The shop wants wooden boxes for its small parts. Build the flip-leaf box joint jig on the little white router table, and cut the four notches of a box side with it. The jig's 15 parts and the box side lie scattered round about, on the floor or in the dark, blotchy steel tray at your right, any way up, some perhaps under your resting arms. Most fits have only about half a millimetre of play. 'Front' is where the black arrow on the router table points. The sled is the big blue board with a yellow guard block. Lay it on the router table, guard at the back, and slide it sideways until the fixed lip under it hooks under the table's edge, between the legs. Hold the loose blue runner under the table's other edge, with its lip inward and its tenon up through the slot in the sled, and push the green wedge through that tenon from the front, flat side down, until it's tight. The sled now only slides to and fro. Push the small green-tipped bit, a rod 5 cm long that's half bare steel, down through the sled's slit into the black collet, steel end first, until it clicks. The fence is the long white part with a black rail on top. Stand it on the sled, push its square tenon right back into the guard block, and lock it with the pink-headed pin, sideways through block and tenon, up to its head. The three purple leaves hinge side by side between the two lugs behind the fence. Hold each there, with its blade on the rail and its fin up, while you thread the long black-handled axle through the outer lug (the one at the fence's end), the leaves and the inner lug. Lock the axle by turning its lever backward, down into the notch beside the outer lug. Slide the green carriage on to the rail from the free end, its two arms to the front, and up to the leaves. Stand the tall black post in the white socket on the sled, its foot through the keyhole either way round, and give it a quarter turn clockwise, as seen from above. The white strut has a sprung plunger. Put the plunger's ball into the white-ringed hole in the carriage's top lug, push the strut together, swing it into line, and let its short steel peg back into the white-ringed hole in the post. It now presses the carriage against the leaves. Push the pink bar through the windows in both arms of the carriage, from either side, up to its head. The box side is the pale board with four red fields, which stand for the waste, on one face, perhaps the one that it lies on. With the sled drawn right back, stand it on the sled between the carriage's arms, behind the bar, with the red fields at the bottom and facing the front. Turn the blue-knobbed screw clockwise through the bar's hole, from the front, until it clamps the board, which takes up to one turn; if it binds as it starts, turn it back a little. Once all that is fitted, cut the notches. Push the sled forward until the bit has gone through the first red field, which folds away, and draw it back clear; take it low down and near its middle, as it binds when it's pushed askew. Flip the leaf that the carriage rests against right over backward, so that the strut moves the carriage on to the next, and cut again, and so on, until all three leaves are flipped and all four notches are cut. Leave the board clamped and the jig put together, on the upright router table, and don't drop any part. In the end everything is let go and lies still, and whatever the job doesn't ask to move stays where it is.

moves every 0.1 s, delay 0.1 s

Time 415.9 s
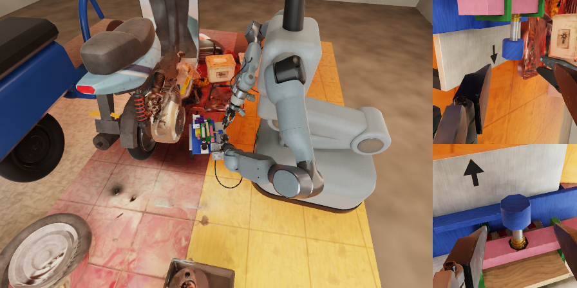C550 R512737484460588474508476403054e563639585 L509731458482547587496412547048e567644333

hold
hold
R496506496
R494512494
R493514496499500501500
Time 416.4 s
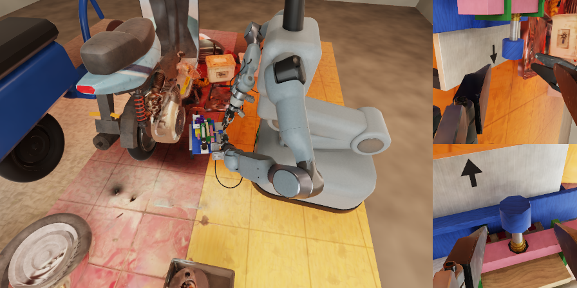C550 R511740482459587474508475404054e562641584 L509731458482547587496412547048e567644333

R494511497
R497510498
R498506497
R498506499
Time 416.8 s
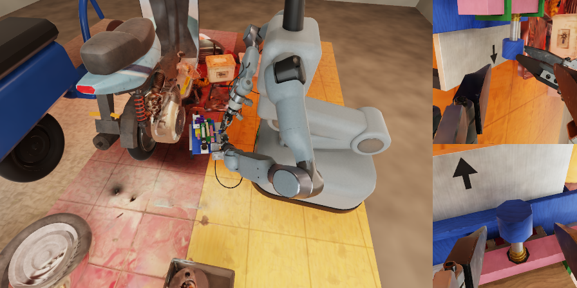C550 R509743481459587473509475404054e561643582 L509731458482547587496412547048e567644333

R498506498
R498506498
R498506498
R499505498
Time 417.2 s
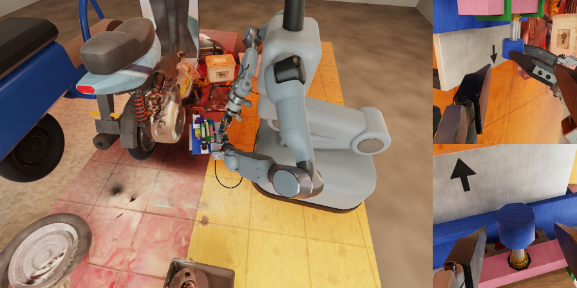C550 R508745481459587473509475404054e560644581 L509731458482547587496412547048e567644333

R500503499
hold
hold
hold
R500500499500500500460
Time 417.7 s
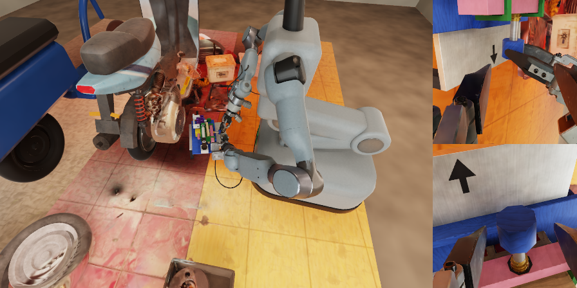C550 R508746481459587473508475404054e560645581 L509731458482547587496412547048e567644333

R500500500500500500460
R500501500500500500460
R500501500500500500473
R500500500500500500473
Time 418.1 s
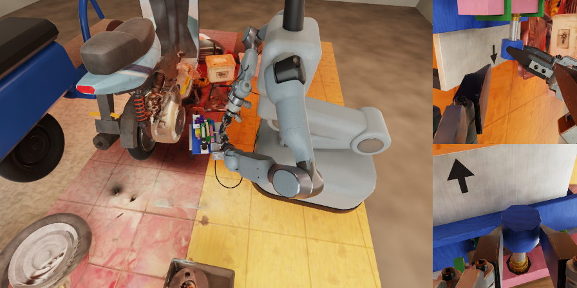C550 R508746480459587473509474404028e561644582 L509731458482547587496412547048e567644333

R500500500500500500473
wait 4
R499498501493500499490
R499497501485500498490
R498497502483501499490
R496498502484501499490
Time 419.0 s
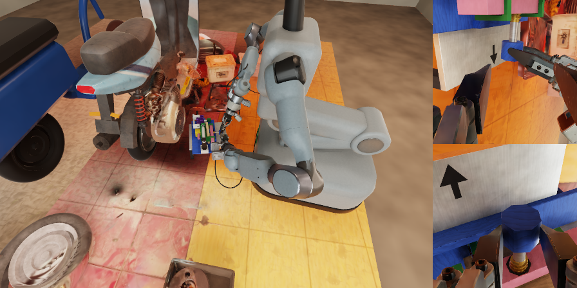C550 R508745480460582459508458410028e565640585 L509731458482547587496412547048e567644333

R496499501484500499490
R496499502483500499490
R497499502483500499490
R497499502484500499490
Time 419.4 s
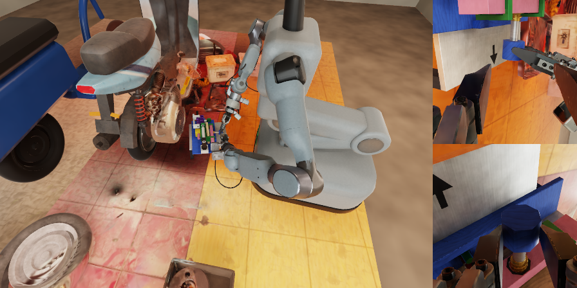C550 R508745479462570439507436423028e571637588 L509731458482547587496412547048e567644333

R497499502484501498490
R496500502483501498490
R496500502483500499490
R496501502484500499490
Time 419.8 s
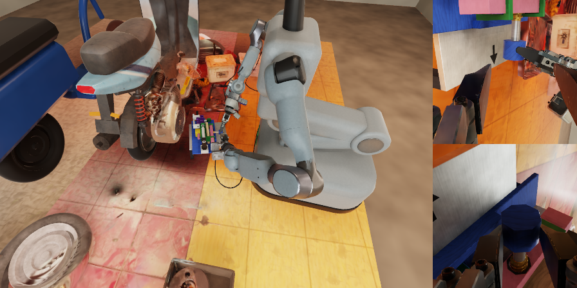C550 R508744479464553423505419442028e572639587 L509731458482547587496412547048e567644333

R496501502484500499490
R497501502484500499490
R497501502483500498490
R497501502483501498490
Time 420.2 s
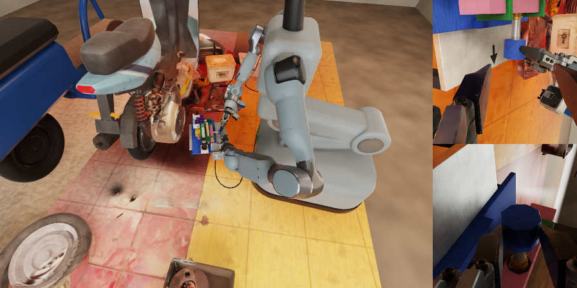C550 R508744479465533412504407464028e570645583 L509731458482547587496412547048e567644333

R496501502484501499490
R496501502484500499490
R496502502483500498490
R496502502483501498490
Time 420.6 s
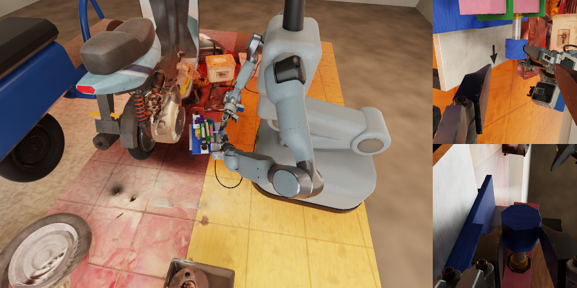C550 R507743479466510407502401488028e567654576 L509731458482547587496412547048e567644333

R497502502491501499490
R497503502
R496500501
R496500501
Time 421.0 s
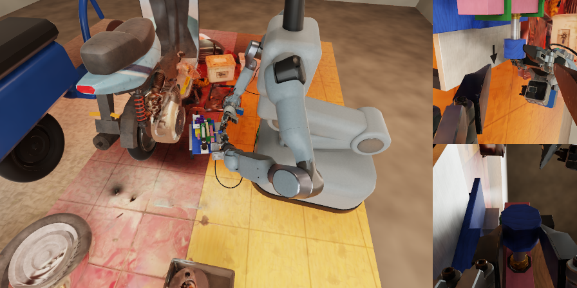C550 R507744479466503406501400496028e566659571 L509731458482547587496412547048e567644333

R500500500
hold
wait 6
R499500500500499500529
R499500501500499500529
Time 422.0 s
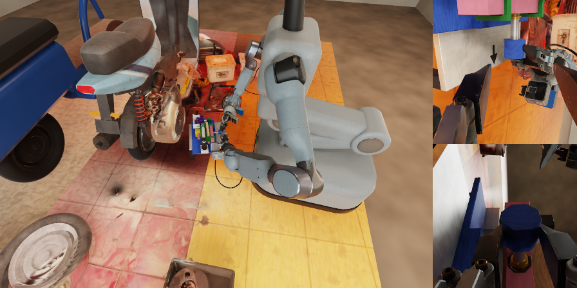C550 R507744479465503406501400496030e566659571 L509731458482547587496412547048e567644333

R499500501500500500525
R501499500500500500508
R501500500508500501500
R500500501515500502500
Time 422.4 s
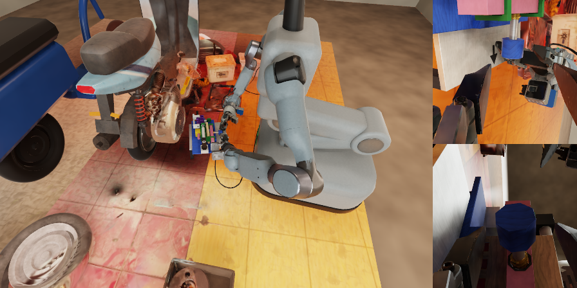C550 R507746479465509407501400490055e567656574 L509731458482547587496412547048e567644333

R500495499526499503500
R501493495521499502500
R501485491523499503500
R503494494520499502500
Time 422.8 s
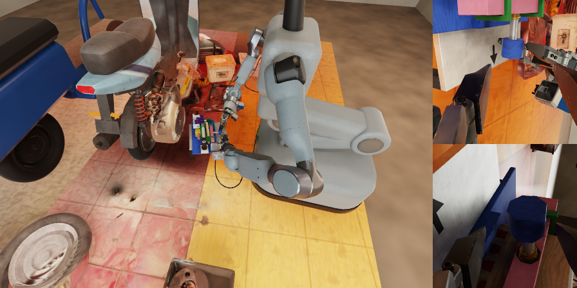C550 R507748482465542416503411454055e570644584 L509731458482547587496412547048e567644333

R501487491523499504500
R502496495521500503500
R502489490522499503500
R502496497521500502500
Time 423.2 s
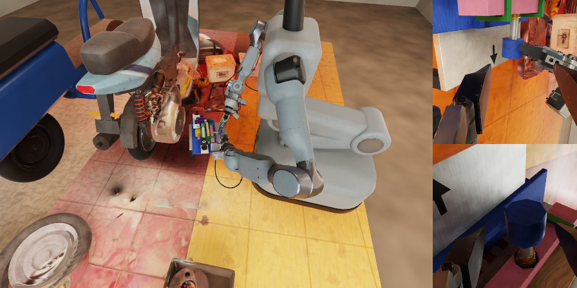C550 R507748483463567436505432426056e571638588 L509731458482547587496412547048e567644333

R502490490522499503500
R503495495520499502500
R502492489522499502500e470513486
R501497498522500502500e470514484
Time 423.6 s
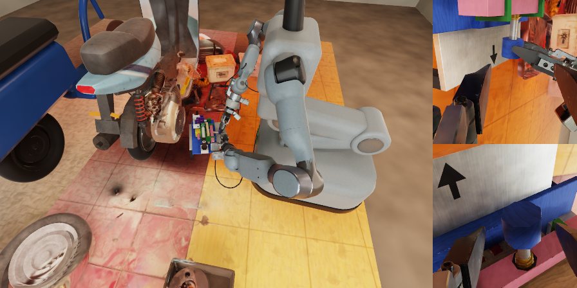C550 R507747484460584463506462408056e564640585 L509731458482547587496412547048e567644333

R502494490524498503500
R502498498521499502500
R503495491528499502500
R501499501522500502500
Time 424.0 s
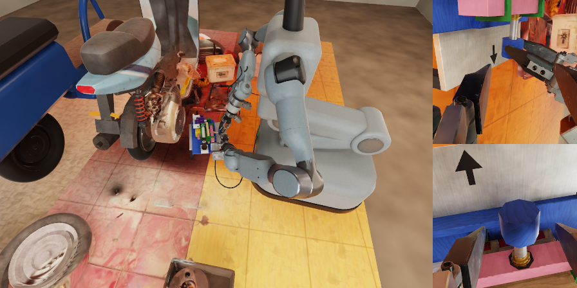C550 R506745484457590494506496400056e552648575 L509731458482547587496412547048e567644333

R502498491508498501500e484513479
R501502502
R500502502
hold
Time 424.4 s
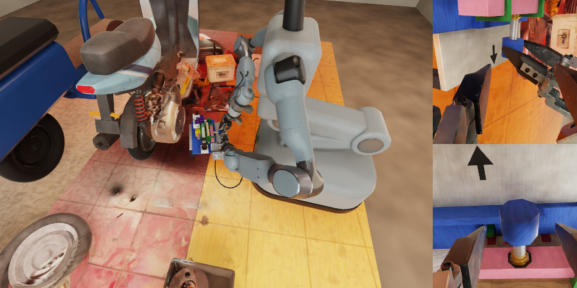C550 R507745481457590499508503400056e546653568 L509731458482547587496412547048e567644333

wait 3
R501502500
R501504501
R502505501
R502505501
R502503501
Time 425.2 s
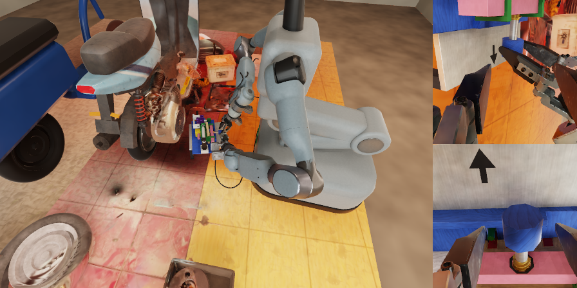C550 R507746482457590499509503400056e546653568 L509731458482547587496412547048e567644333

R501502501
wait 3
R500500501501501500495
R500500500501500500495
R500500499500500500495
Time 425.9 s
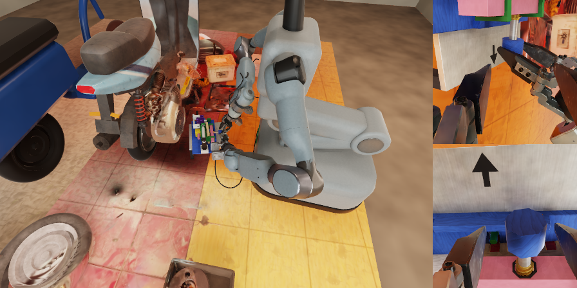C550 R507747482457590500508504400052e546653568 L509731458482547587496412547048e567644333

R500500500500500500495
R500500501500500500495
R500500500500500500495
R500500500500500500495
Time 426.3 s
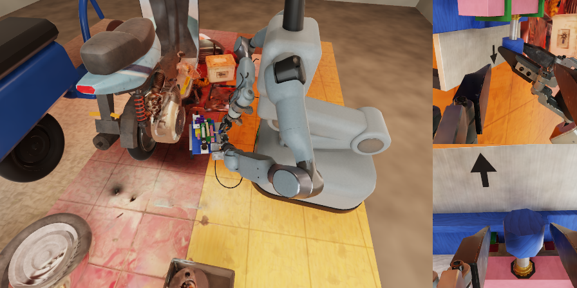C550 R508747482457590500508504400046e546653568 L509731458482547587496412547048e567644333

R500500500500500500495
R500500500500500500495
R500500500500500500495
R500500500500500500495
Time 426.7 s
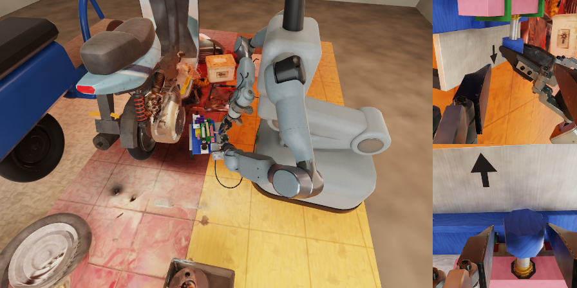C550 R508747482457590500508504400040e546653568 L509731458482547587496412547048e567644333

R500500500500500500495
R500500500500500500495
R500500500500500500495
R500500500500500500495
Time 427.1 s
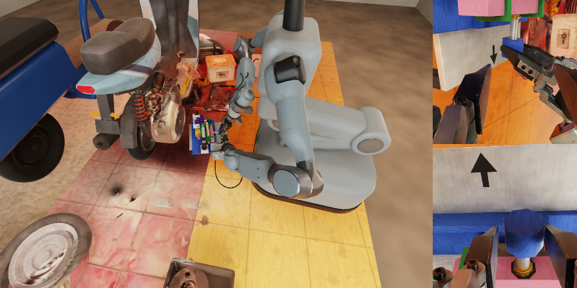C550 R508747482457590500508504400034e546653568 L509731458482547587496412547048e567644333

R500500500500500500495
R500500500500500500495
R500500500500500500495
R500500500500500500495
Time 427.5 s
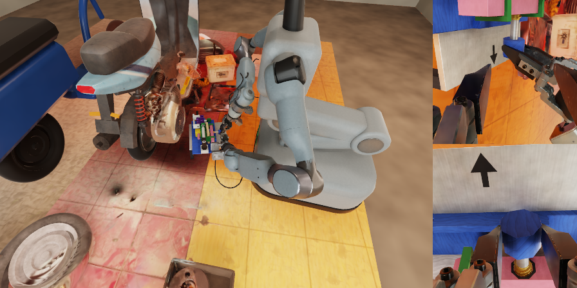C550 R508747482457590500508504400029e546653568 L509731458482547587496412547048e567644333

R500500500500500500495
R500500500500500500495
R500500500500500500508
hold
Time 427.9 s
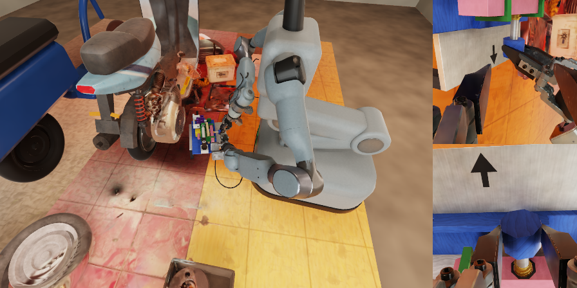C550 R508747482457590500508504400029e546653568 L509731458482547587496412547048e567644333

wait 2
R500498500
R500496500
R500494499
R499494499
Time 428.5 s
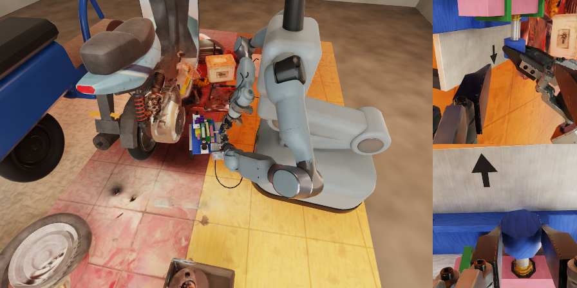C550 R508746482457590500508504400029e546653568 L509731458482547587496412547048e567644333

R499496499
R499497499
R499498499
R499498499
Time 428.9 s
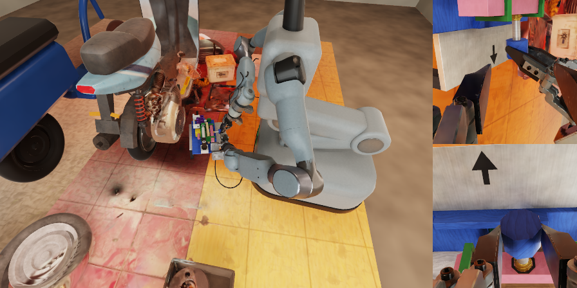C550 R508745482457590500508504400029e546653568 L509731458482547587496412547048e567644333

R499498499
R499498500
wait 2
R498500499492500499490
R495500498483500498490
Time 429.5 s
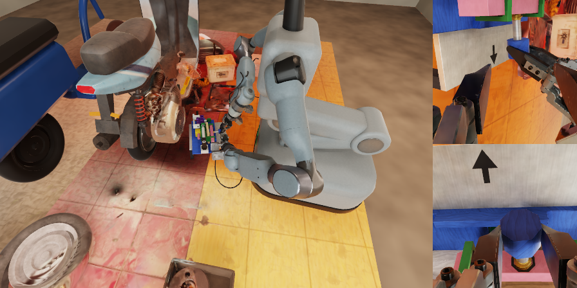C550 R508745481458590495509499400028e549651571 L509731458482547587496412547048e567644333

R495499502481501498473
R496498502482501499473
R497499502482501499473
R497499503481501499490
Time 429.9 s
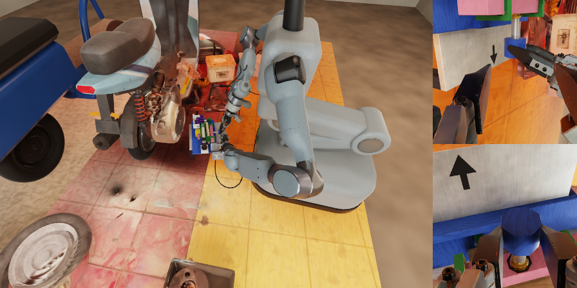C550 R507745480461587470508471405028e558642582 L509731458482547587496412547048e567644333

R497500503482500499490
R497501503482501499490
R497501503482501498490
R497501503482501498490
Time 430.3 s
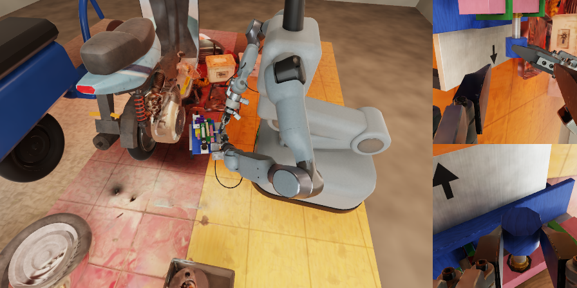C550 R507745480463576447507445417028e567637587 L509731458482547587496412547048e567644333

R496501503482500499490
R497501503482500499490
R497502503482501499490
R497502503482501499490
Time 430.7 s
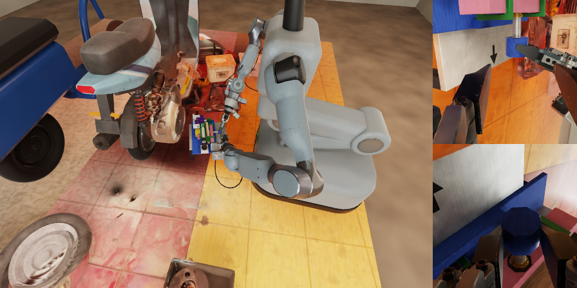C550 R507744479464559428506424435028e570637588 L509731458482547587496412547048e567644333

R497502503482500498490
R497502503482500498490
R497503503482501499490
R497503503482501499490
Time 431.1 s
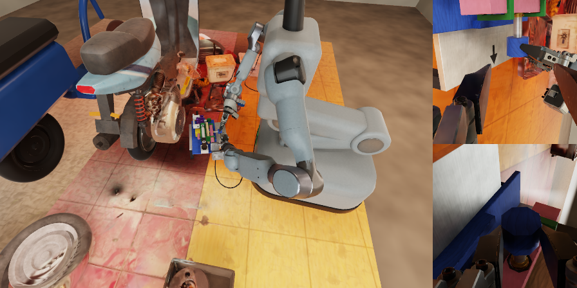C550 R507744479466538414504409459028e569643584 L509731458482547587496412547048e567644333

R497503503482500498490
R497503503482500498490
R497503503482501498490
R497503503482501498490
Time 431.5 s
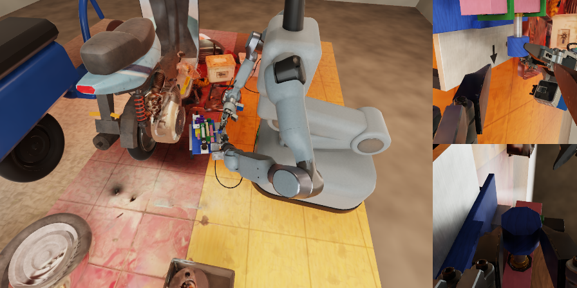C550 R507743479467513407501401486028e566652577 L509731458482547587496412547048e567644333

R497504503490501499490
R497505503
R497502502
R497501502
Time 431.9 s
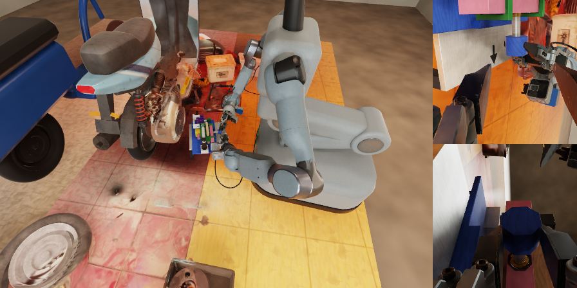C550 R507744479466505406500400495028e564658572 L509731458482547587496412547048e567644333

R500500500
hold
hold
hold
hold
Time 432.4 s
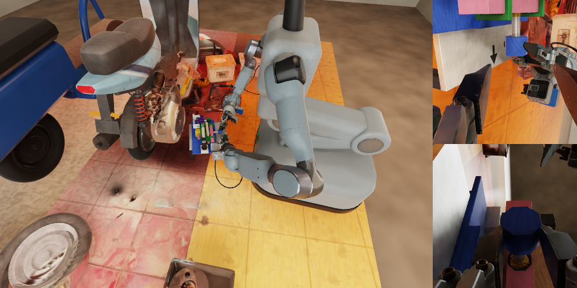C550 R507744479466505406500400495028e565658572 L509731458482547587496412547048e567644333

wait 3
R500500501500499500529
R500500501500499500529
R500500501500500500525
R502501499500500500509
R502501500507500501500
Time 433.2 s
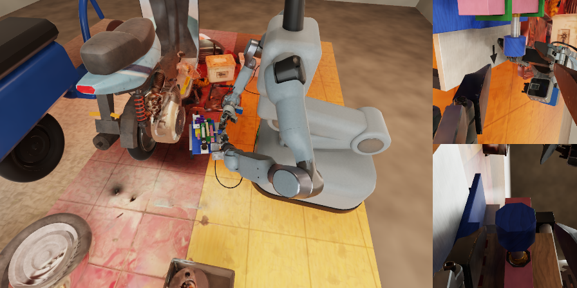C550 R506744479466505406500400495055e565656574 L509731458482547587496412547048e567644333

R501502501515500502500
R500497500527499503500
R501493495522499502500
R501485490523499503500
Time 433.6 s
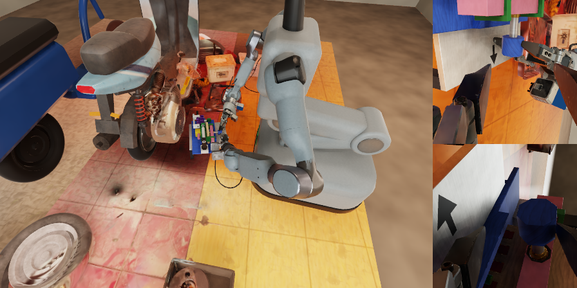C550 R505746482465533413503407464056e568646582 L509731458482547587496412547048e567644333

R504495493520499502500
R502488491522499503500
R503496496520499502500
R503489491522499503500
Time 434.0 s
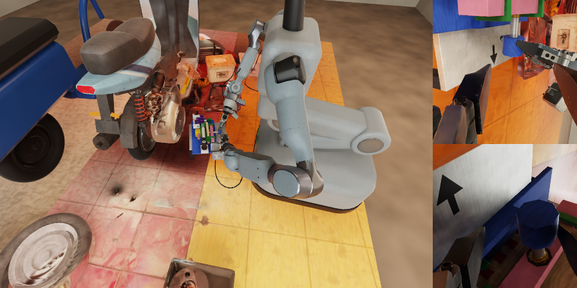C550 R506746481464560428505425434056e569638587 L509731458482547587496412547048e567644333

R503497498521500502500
R504492490523499503500
R502497496521499502500
R503493489522498502500e468513484
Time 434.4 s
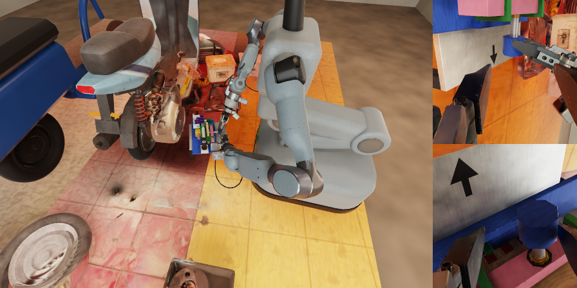C550 R506746481461580454507452412056e564638586 L509731458482547587496412547048e567644333

R502497498522499502500
R503495490524498503500
R502498498521500502500
R503496492528499503500
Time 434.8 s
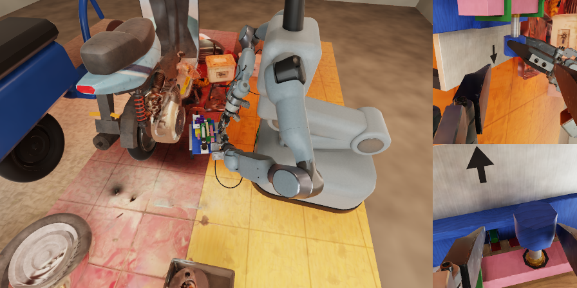C550 R506745481458589484508486401056e551645577 L509731458482547587496412547048e567644333

R503501500522500502500
R503500491508498501500e484511480
R501502503
R500501503
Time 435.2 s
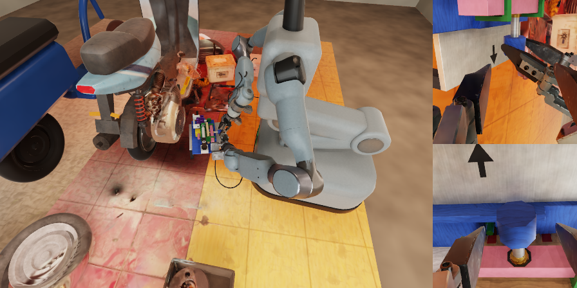C550 R506745481457590501508505400056e543652567 L509731458482547587496412547048e567644333

hold
hold
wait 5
R501502500500501500460
R503504499501501500460
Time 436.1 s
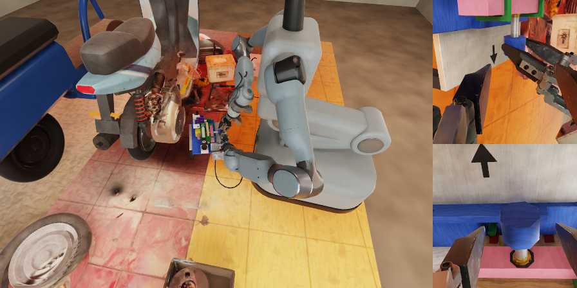C550 R506745482457590501508505400046e543652567 L509731458482547587496412547048e567644333

R503503499501500500460
R502502499500500500473
R502501499500500500473
R502501499500500500473
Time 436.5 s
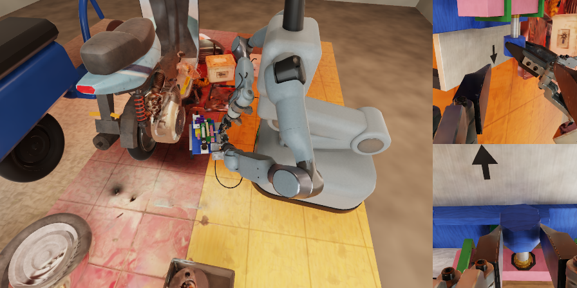C550 R506746482456590502507506400028e543652566 L509731458482547587496412547048e567644333

R502501499
R502501499
R501501499
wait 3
R500499499492499499490
R498498498484499498490
R498496499481500498490
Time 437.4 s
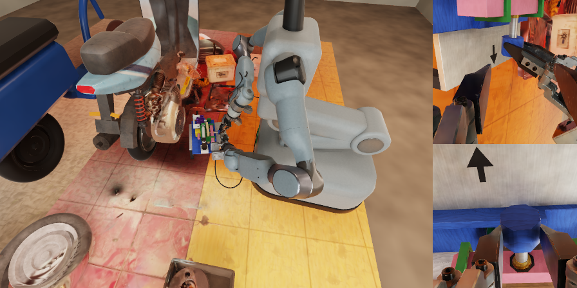C550 R507746481458590492508495400028e547649571 L509731458482547587496412547048e567644333

R498497500482500498490
R498497500482500499490
R497497500482500499490
R498498500482500499490
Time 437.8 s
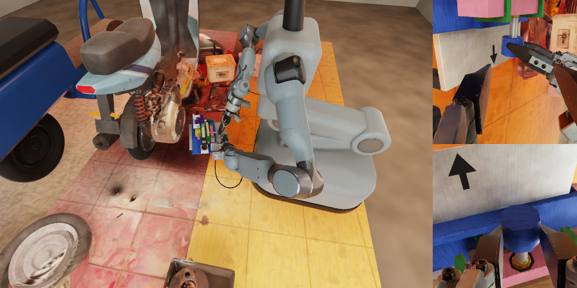C550 R507746481460586467508468406028e557641582 L509731458482547587496412547048e567644333

R497498501482500499490
R497498501482501499490
R497498501483500499490
R498498501483500499490
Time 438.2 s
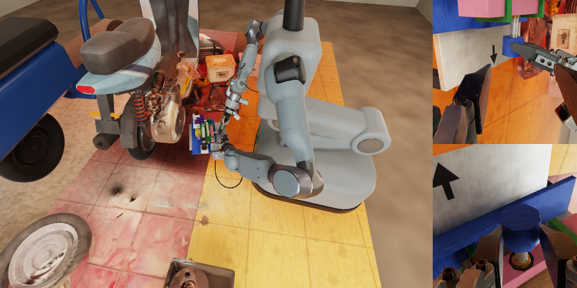C550 R507746480462575446507444418028e565636587 L509731458482547587496412547048e567644333

R498499501482500499490
R498499502482500499490
R498500502483500498490
R498500502483500498490
